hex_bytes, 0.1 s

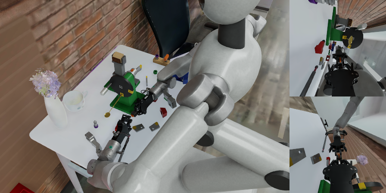R -50 893 719, -60 3 -80, -21 -97 12, 5. L -75 897 687, 38 2 92, -23 -97 11, 16. Camera 983, 0 73 68, 100 0 0

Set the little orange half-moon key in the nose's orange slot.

800800800800800800FFF8017FF7DC800800800C14
